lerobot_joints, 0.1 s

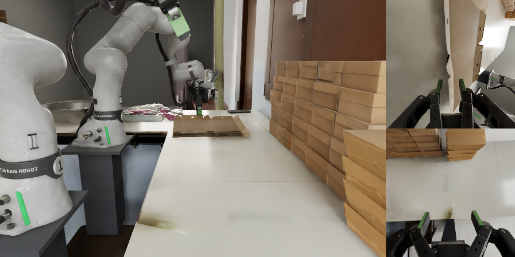R joints -4 -63 -8 -161 -3 126 -5, 344 -338 383, 46 0 -89, -1 -100 -1, 85. L joints 39 42 16 -98 -37 93 73, 391 597 56, 2 -74 -67, 3 -67 74, 37. Camera 357 -843 340, 0 97 -24, 100 0 0
{"right_j1.pos": -3.6, "right_j2.pos": -63.2, "right_j3.pos": -7.5, "right_j4.pos": -161.4, "right_j5.pos": -2.8, "right_j6.pos": 125.8, "right_j7.pos": -5.3, "right_grip.pos": 99, "left_j1.pos": 39.2, "left_j2.pos": 41.6, "left_j3.pos": 16.3, "left_j4.pos": -98.1, "left_j5.pos": -37.0, "left_j6.pos": 92.8, "left_j7.pos": 72.7, "left_grip.pos": 43}

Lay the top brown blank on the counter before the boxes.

{"right_j1.pos": -3.6, "right_j2.pos": -63.2, "right_j3.pos": -7.5, "right_j4.pos": -161.4, "right_j5.pos": -2.8, "right_j6.pos": 125.8, "right_j7.pos": -5.3, "right_grip.pos": 99, "left_j1.pos": 39.3, "left_j2.pos": 41.0, "left_j3.pos": 16.4, "left_j4.pos": -98.6, "left_j5.pos": -37.2, "left_j6.pos": 92.9, "left_j7.pos": 72.8, "left_grip.pos": 42}
